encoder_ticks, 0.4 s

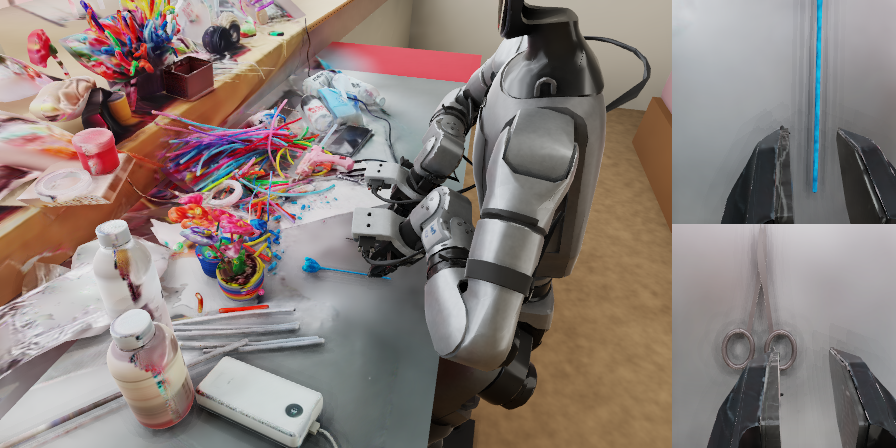R joints -37 -37 71 -37 100 8 -92, 177 -53 37, 43 2 -90, 7 -100 1, 22. L joints -17 51 -62 -49 -84 -3 85, 174 74 48, 55 -9 -83, 19 -95 23, 20. Camera 74 593 557, 23 -74 -63, -95 -30 0
1624,1630,2859,1623,3187,2138,1001,22,1858,2632,1337,1487,1087,2019,3016,20

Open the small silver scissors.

1610,1654,2880,1638,3185,2120,1002,20,1843,2606,1338,1504,1075,2020,3026,20
